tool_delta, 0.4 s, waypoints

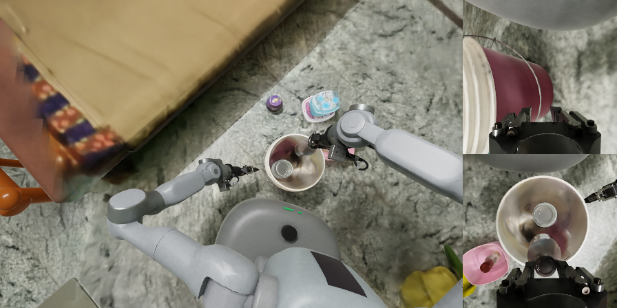R 295 892 143, -5 100 2, -96 -5 27, 33. L 99 1163 65, 70 71 9, -69 71 -15, 30. Camera 1305, -1 99 12, 100 1 0

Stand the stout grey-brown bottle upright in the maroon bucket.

R499500500505500500467 L498506506499496504499
